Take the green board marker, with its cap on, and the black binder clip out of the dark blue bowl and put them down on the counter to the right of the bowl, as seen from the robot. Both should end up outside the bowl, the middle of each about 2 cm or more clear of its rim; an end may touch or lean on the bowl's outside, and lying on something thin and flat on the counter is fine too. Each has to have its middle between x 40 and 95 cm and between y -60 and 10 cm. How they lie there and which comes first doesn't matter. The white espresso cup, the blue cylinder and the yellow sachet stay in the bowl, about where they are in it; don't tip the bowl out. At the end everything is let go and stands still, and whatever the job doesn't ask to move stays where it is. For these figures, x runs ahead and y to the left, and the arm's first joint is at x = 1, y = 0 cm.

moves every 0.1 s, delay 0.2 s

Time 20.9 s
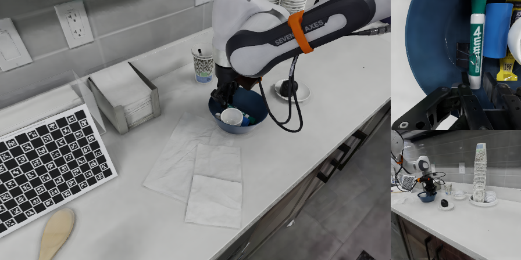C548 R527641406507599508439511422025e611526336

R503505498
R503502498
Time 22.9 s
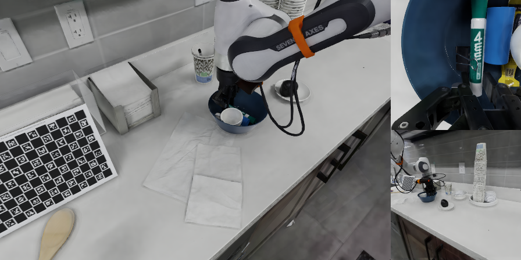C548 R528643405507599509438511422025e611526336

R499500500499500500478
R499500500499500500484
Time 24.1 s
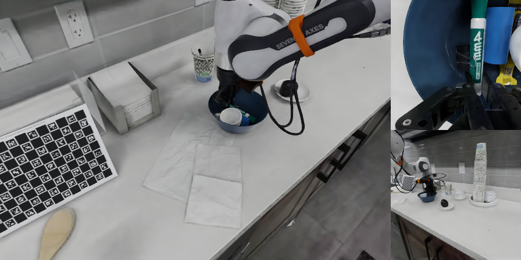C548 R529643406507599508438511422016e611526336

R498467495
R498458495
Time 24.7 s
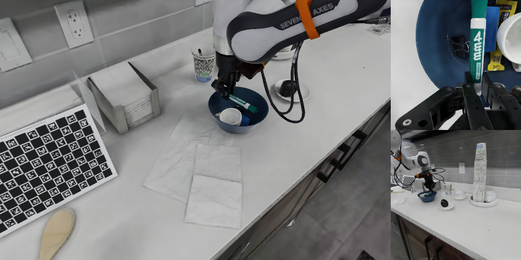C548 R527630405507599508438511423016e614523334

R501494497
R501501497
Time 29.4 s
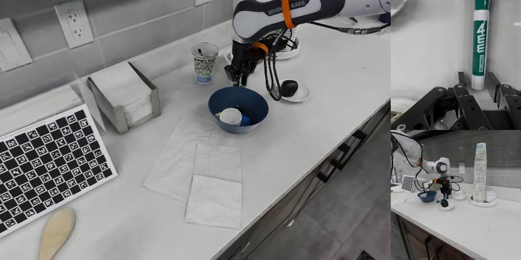C548 R542646437504600494420500440032e613544352

hold
hold
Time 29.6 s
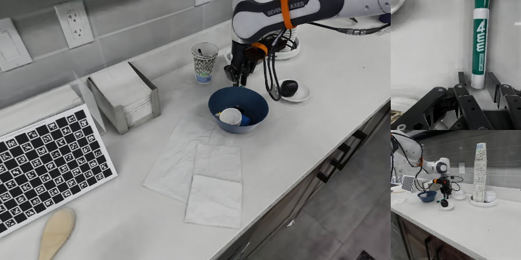C548 R542646437504600495420500440032e613544352

R502499499
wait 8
R501499498
R501499498
R501499498
R501499498
R501499498
R501499498
hold
R500487499
R500474499
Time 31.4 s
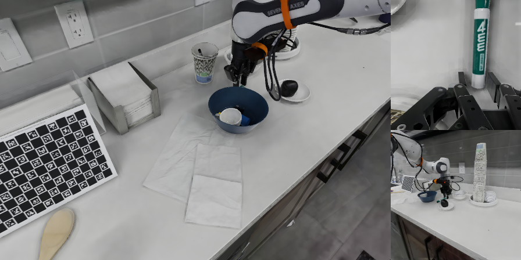C548 R542646437505600495420501440032e613544352

R500457498501507500500
R501443496502514500500
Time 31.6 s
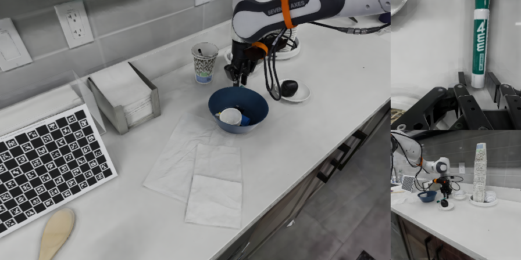C548 R542645437504600495420501440032e613543352

R500445487502519500514
R500451479502520500514
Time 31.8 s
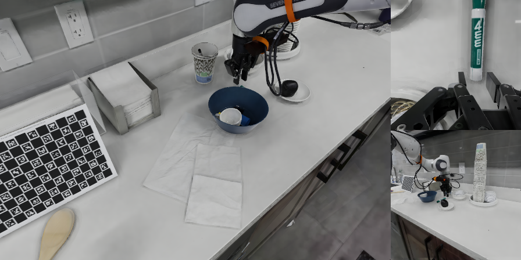C548 R541639437504600496419501442032e614541351

R500469474502522500511
R500483472503524500500
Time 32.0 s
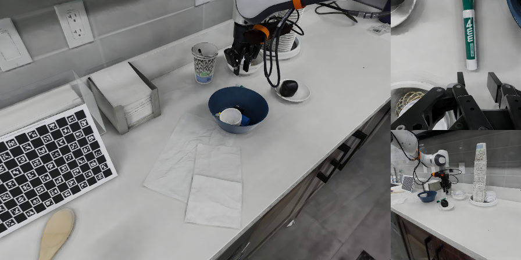C548 R541630437503600498414502450040e615536348

R499493472503526500500
R498497473504527501500
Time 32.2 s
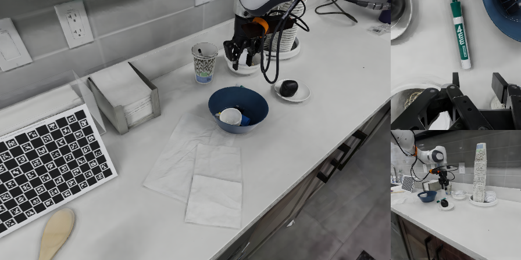C548 R540624433503600500409503459047e616531345

R497499471505528502500
R496500468505528502500
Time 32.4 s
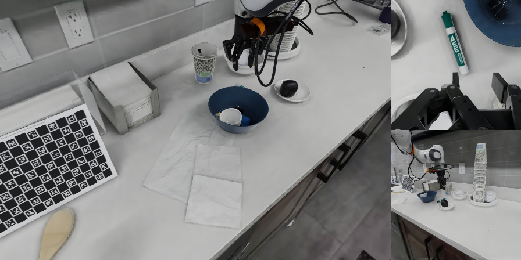C548 R540623429504600501404504471047e616528342

R496500464505528502500
R496499462505528502500
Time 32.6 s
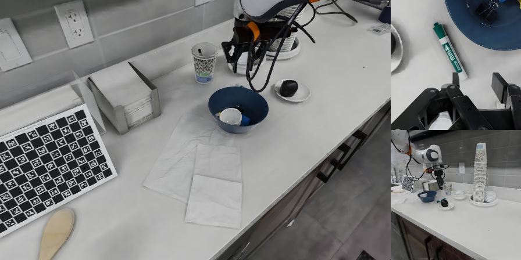C548 R539623426504600503401504485047e616525339

R497499464506528502500
R498499466506527501500
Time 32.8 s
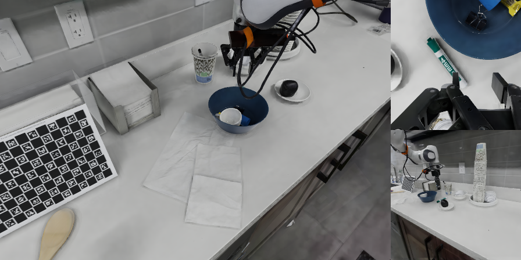C548 R538623420504600505400504499047e616522335

R499500471506527501500
R499500476506527501500
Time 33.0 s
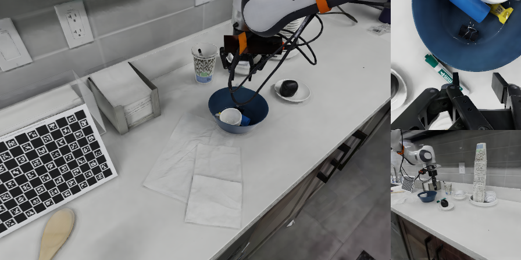C548 R537623415504600507401504513047e617519331

R498502481506523501500
R498504484505517502500
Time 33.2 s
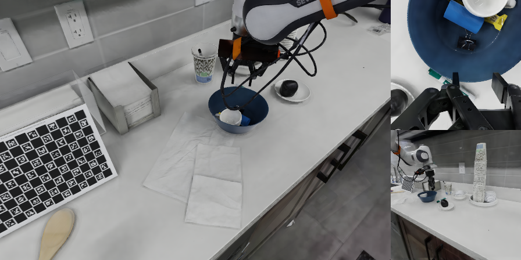C548 R537623410506599509404503526047e617517328

R497504488503512502500
R498506492502507501500
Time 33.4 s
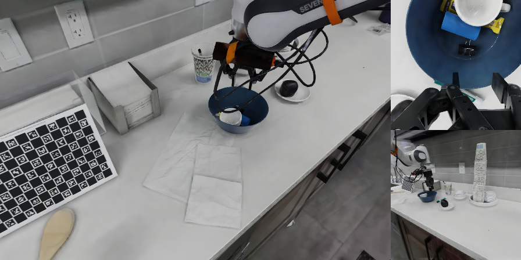C548 R537624406507599510407502537047e617515325

R498506496502504501500
R497507499502502501500
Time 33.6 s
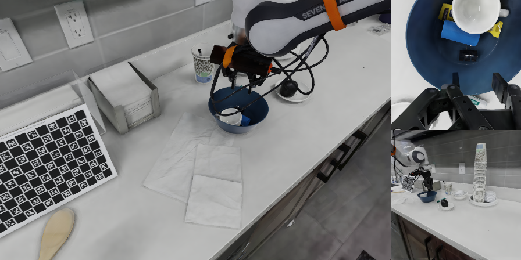C548 R537625403507599511410502543047e617514324

R497508499
R496508499
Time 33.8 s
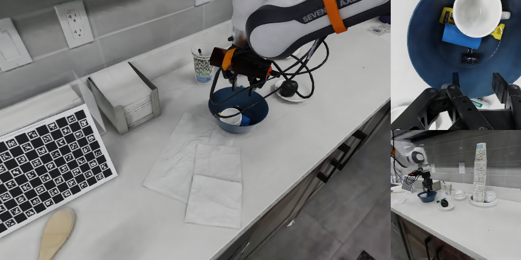C548 R537626403507599511410501544047e617514324

R496507499
R495504500
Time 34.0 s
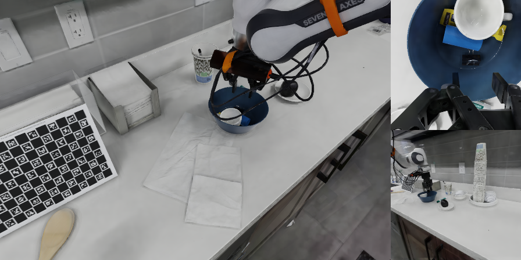C548 R537627402507599512410501544047e617514324

R495502502
R495500503
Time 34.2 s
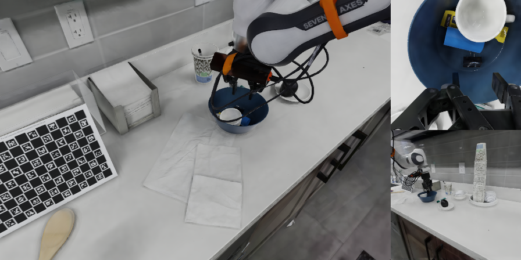C548 R537628402507599512410501544047e617514324

R495500503
R494500503
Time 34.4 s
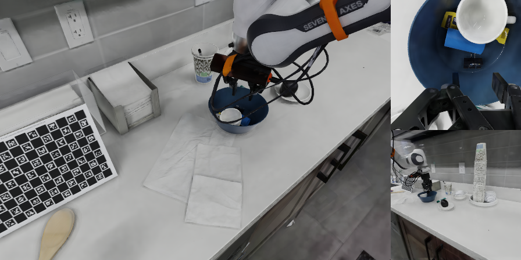C548 R537628402507599512410501544047e617514324

R495500502
R496501502
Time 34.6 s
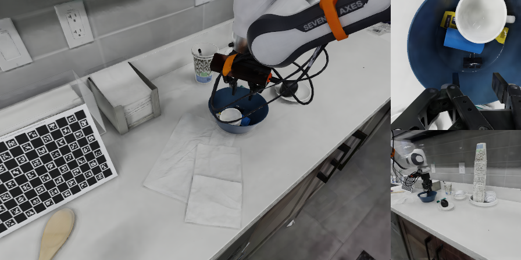C548 R537628402507599512410501544047e617514323

R497501502
R498501502
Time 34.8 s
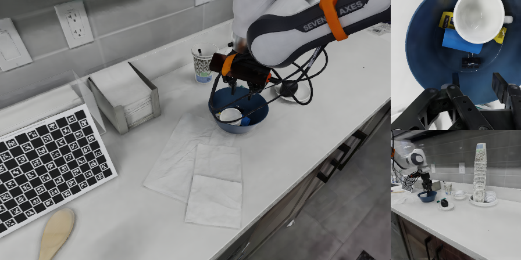C548 R537628402506599512410500544047e617514323

R498501502
R498501502
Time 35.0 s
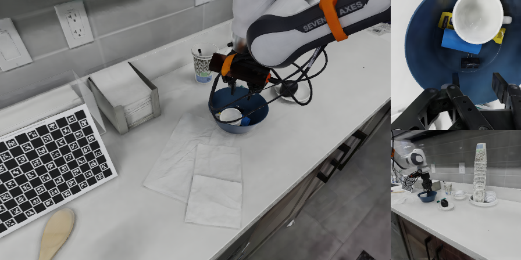C548 R536628402506599513410500545047e617514323

R498501502
R498501502
R498501502
R498501502
R499501501
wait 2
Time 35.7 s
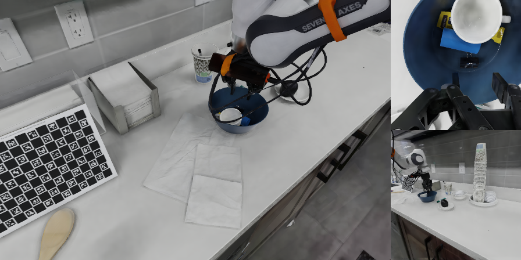C548 R536628402506599513410500545047e616515323

hold
hold
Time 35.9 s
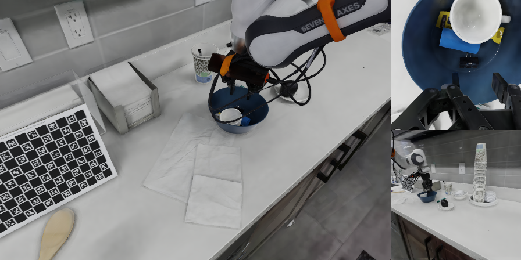C548 R536628402506599513410500545047e616515324

R501514501
R502528502499499500500
R502537504
R503541504
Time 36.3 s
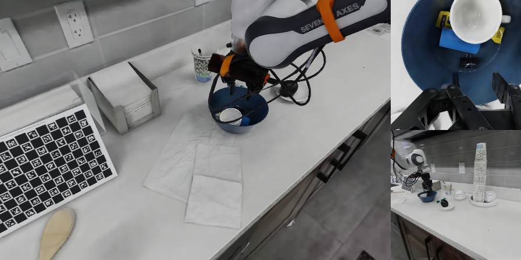C548 R536629403506599513410500545047e616515324

R503536504
R503528503
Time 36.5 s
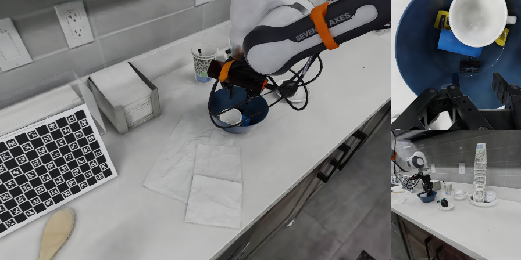C548 R536635403507599513410501544047e614517325

R502519502
R502513501
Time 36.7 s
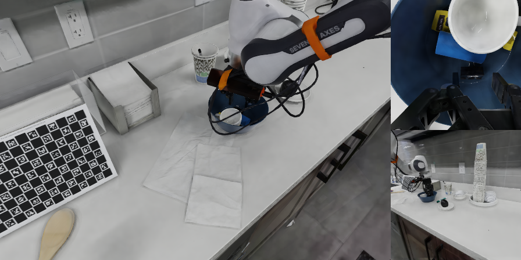C548 R536640404508599513410501544047e612519326

R502508501
R501506500
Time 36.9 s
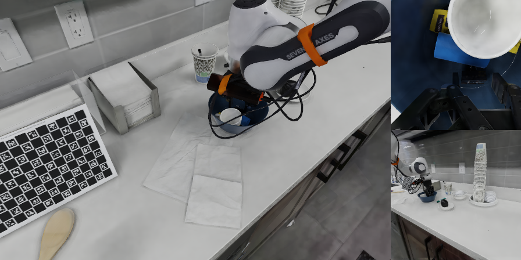C548 R537644404508599513410501544047e611521327

R501504500
R501502500
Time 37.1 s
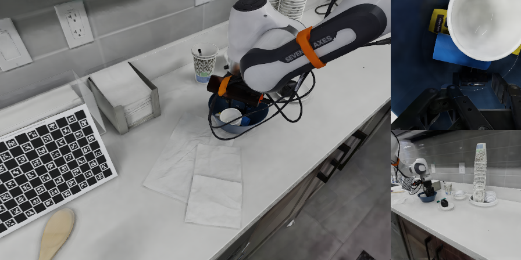C548 R537645404508599513410501544047e610521328

R501501499499500501460
R501501499499500501460
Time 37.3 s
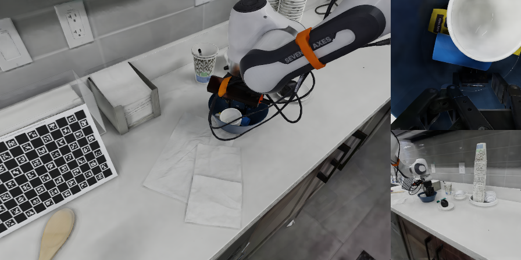C548 R537645404508599513410501544047e610522328

R501501499499500501460
R501501499499499501467
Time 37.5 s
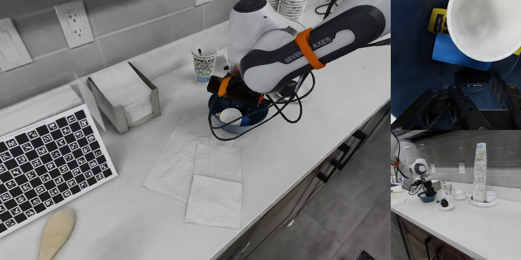C548 R537645405508599513410501544038e610522328

R501501498499499501468
R501501497499499501468
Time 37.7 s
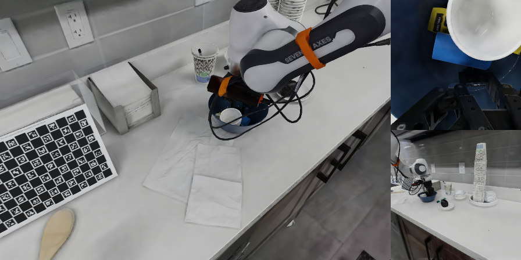C548 R537645405507599513410501544032e610522328

R501501497499500501468
R501501497
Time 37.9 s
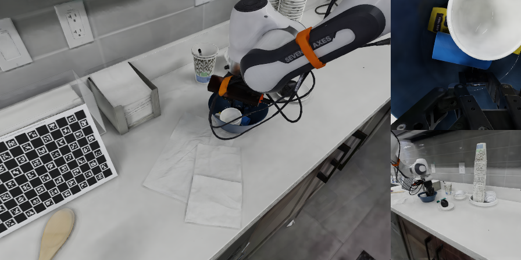C548 R537645405507599513410500544032e610522328

R501501497
R501501497
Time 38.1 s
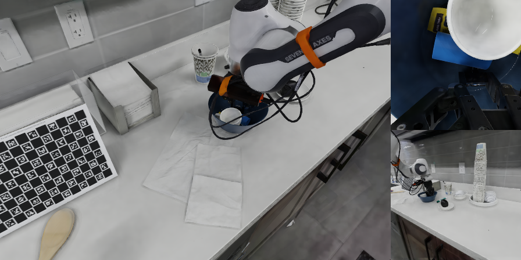C548 R537645405507599513410500544032e611522328

R501501497
R502497498
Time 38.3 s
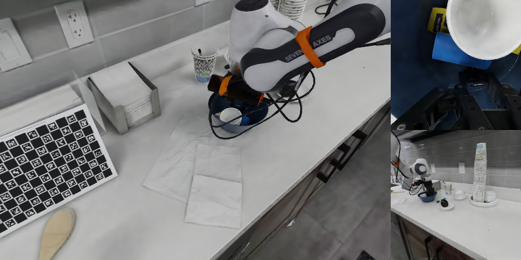C548 R537645405506599513410500544032e611522328

R502493499
R503486500
R503480501
R503465501
R503451500
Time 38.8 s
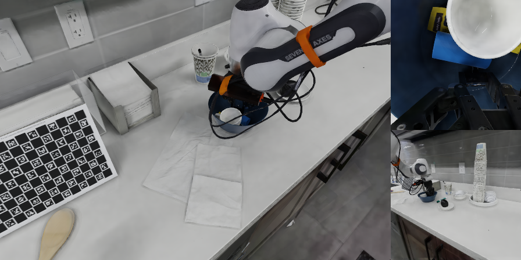C548 R537645406506599513410500544032e611521328

R504439498
R504432496
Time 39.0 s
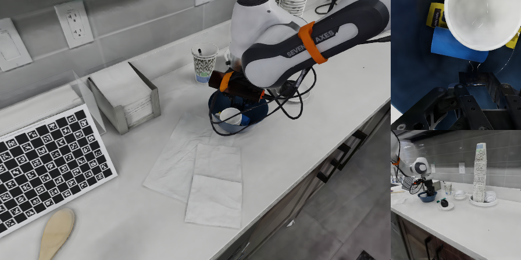C548 R537642406505599513410499544032e612520328

R505448496
R505467495
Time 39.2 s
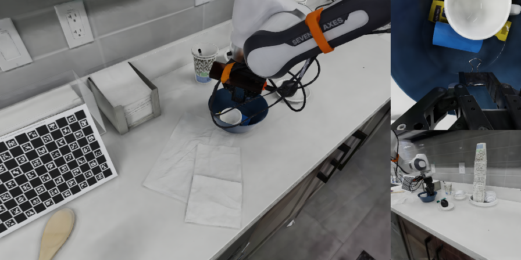C548 R536634407505599513410498544032e614518326

R504484495
R504495496499500497490
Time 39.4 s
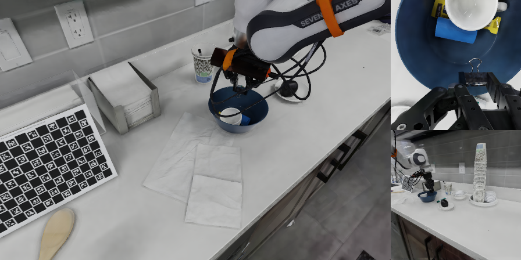C548 R537625407504599514410498544032e617515325

R504497496499500497490
R503497496
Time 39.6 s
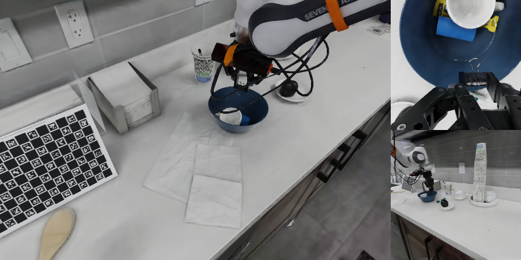C548 R537624407504599513410498544032e618514324

R502496497
R500496499
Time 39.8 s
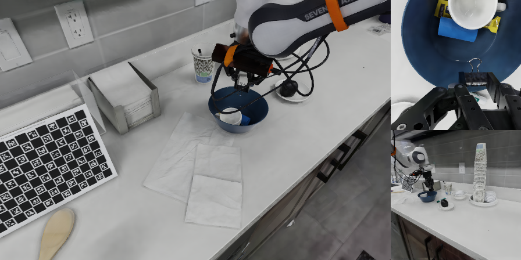C548 R537625406505599513410499544032e618514324

R499495500
R500496501
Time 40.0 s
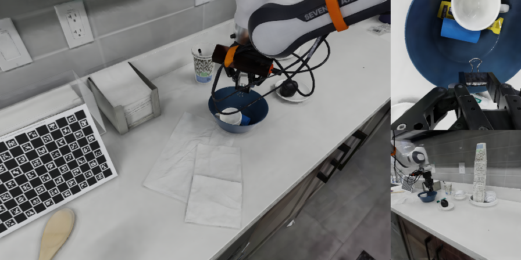C548 R538625405506599512410500544032e618514324

R500497502
R501498502
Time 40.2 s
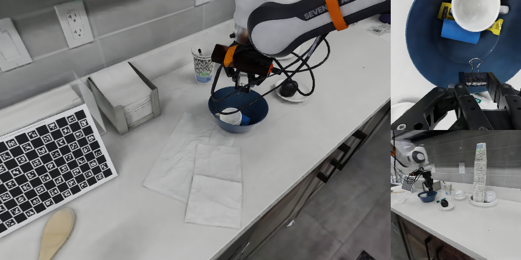C548 R537624405506599512410500544032e618514324

R502499502
R502500502
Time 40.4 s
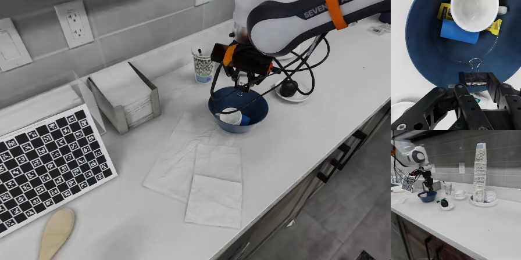C548 R537624405506599512410500544032e618514324

hold
hold
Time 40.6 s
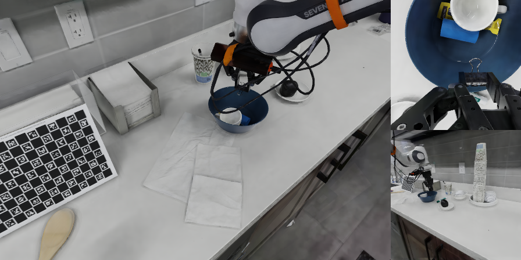C548 R537623406506599512410500544032e618514324

hold
hold
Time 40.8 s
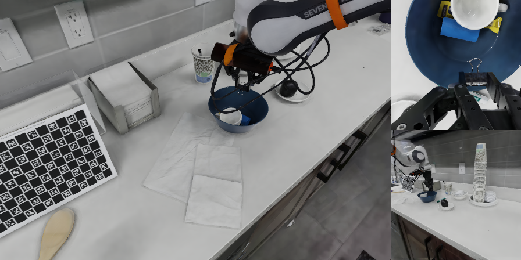C548 R538623406506599513410500544032e618514324

hold
R511501499
R521501498
R535500497
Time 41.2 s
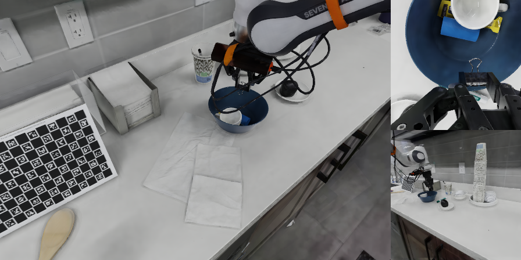C548 R538623406507599513410500544032e618514324

R545499495
R544498494
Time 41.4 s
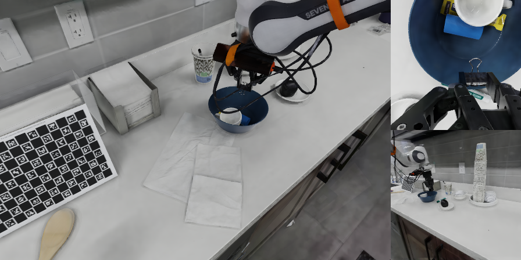C548 R540624406508599512410501544032e618513324

R547499493500498503490
R548501493500498503490
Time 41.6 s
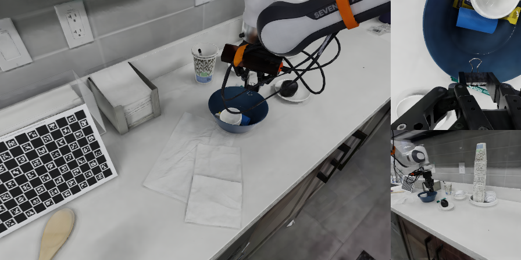C548 R546624406509599512411503545032e621511323

R548502493500498503490
R547509493501498503490
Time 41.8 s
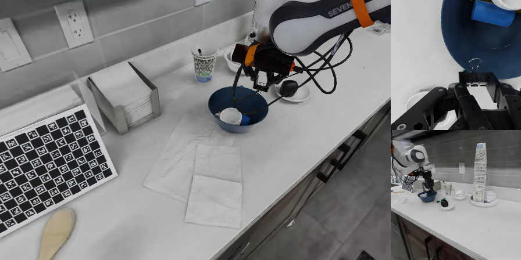C548 R553624406509599512411503545032e625509321

R545516493501498503490
R536518493501498503490
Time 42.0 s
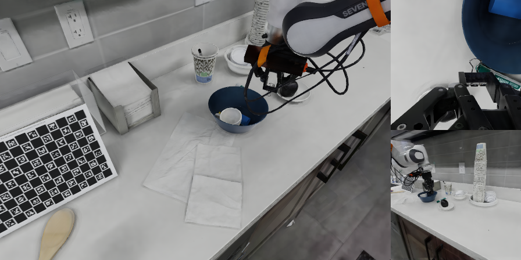C548 R562625405509599511411503545032e629506320

R527528494501498503490
R518535496501498503490
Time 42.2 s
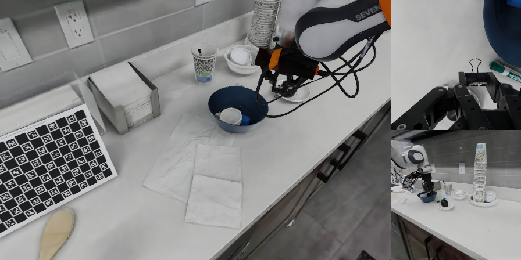C548 R568628405509599511411503545032e632505319

R511532497501498503490
R506534500501498503490
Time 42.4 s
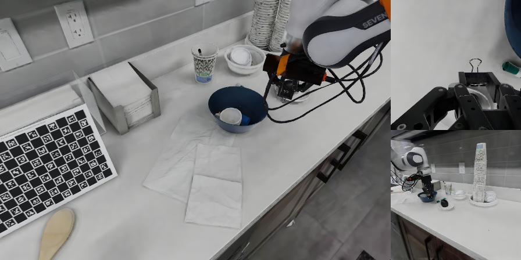C548 R571630404509599511411503545032e632505319

R501536503501498503490
R499534505501498502490
